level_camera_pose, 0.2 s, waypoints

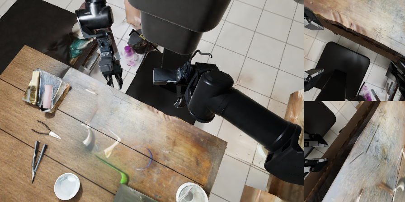R -167 767 308, 11 76 -64, -99 2 -14, 26. L 101 662 234, -19 98 1, 3 -1 100, 86. Camera 691, 0 96 30, 100 0 0
R458692327511576436401502486026 L525665308481598501503499600086

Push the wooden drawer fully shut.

R458690328509574434401500486027 L525665308481598501503500600086
